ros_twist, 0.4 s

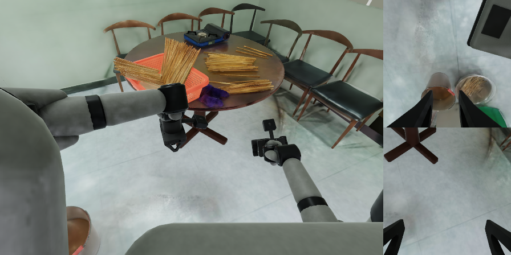R 585 -269 30, 73 -11 -67, 2 -98 18, 89. L 467 111 162, 0 -1 -100, -96 -27 0, 28. Base. Camera 64 61 661, 70 -1 -71, -1 -100 1

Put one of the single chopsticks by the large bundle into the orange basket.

right_twist: {linear: {x: 0.000, y: 0.000, z: 0.000}, angular: {x: 0.00, y: 0.00, z: 0.00}}
right_gripper: {position: 0.089}
left_twist: {linear: {x: 0.000, y: 0.000, z: 0.000}, angular: {x: 0.00, y: 0.00, z: 0.00}}
left_gripper: {position: 0.027}
cmd_vel: {linear: {x: 0.043, y: -0.022}, angular: {z: -0.010}}
